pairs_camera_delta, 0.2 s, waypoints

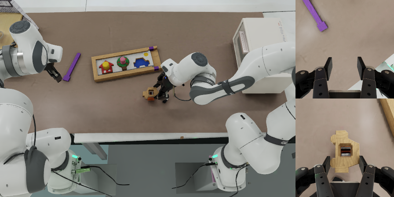R 42 -33 1256, -50 37 78, 0 -90 43, 60. L -428 -101 1139, 0 41 91, 70 65 -30, 49. Camera 1200, 0 -42 -91

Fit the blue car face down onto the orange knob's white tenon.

R: position x=-3 y=+2 z=+8 rotation rx=-0.1 ry=+0.1 rz=-0.1 grip=-40 | L: position x=+0 y=+0 z=+0
